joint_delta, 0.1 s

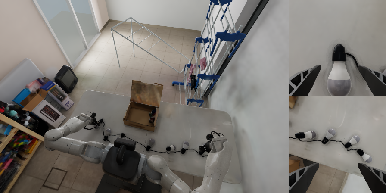R joints -40 38 43 -101 40 49 76, 226 -536 370, 21 2 -98, 37 -93 6, 78. L joints 78 10 -41 -101 -84 26 -7, 342 461 80, 39 -10 -91, -23 -97 1, 77. Camera -139 -166 1412, 56 14 -82, 24 -97 0

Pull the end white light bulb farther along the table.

R500500500500500500500501 L502488499507506501502484
